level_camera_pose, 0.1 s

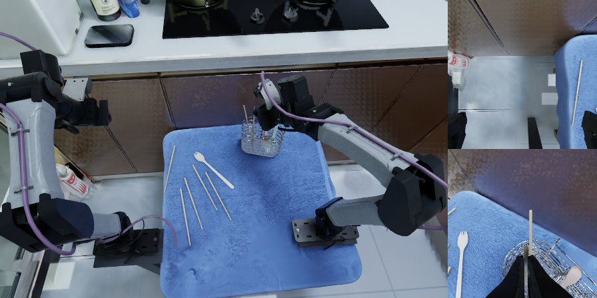R 97 618 519, -52 62 59, 78 7 62, 2. L -374 544 438, -4 89 45, 100 1 7, 90. Camera 840, -1 85 53, 100 1 0
R524655380448562559578507562002 L406636359496589545600501507090

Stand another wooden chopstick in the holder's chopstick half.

R524658380448558562579505561019
